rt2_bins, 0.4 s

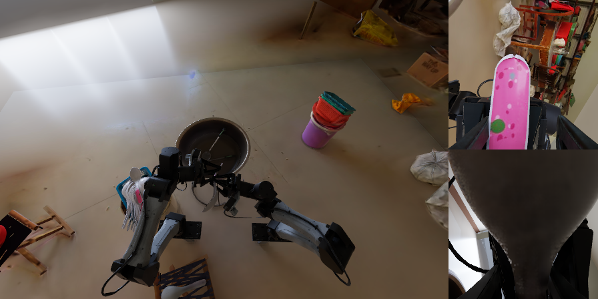R 129 53 694, 13 96 26, 8 -27 96, 35. L 164 48 706, 22 -94 -26, 19 -22 96, 47. Camera -133 8 1352, 52 2 -85, 3 -100 0

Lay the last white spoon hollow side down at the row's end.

0 126 135 123 122 124 129 187 128 120 120 127 147 123 129
